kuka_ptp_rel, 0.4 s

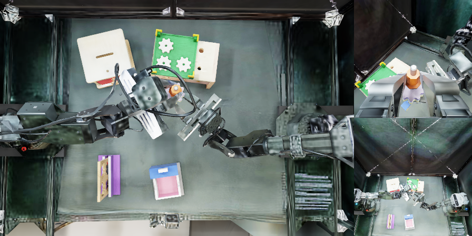R joints 8 7 39 -121 64 144, 98 -2 220, 66 75 0, -75 66 0, 17. L joints 1 -8 10 40 39 -49, 94 -5 331, 42 -75 -51, -87 -49 1, 20. Camera -2 2 884, 6 -2 -100, 0 -100 2

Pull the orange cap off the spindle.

R: PTP_REL {A1 -0.25, A2 -0.03, A3 -0.20, A4 -0.16, A5 -0.20, A6 0.12}
R: GRIP(0.0)
L: PTP_REL {A1 -0.12, A2 -9.12, A3 7.51, A4 -2.95, A5 -6.56, A6 6.81}
L: GRIP(0.0)
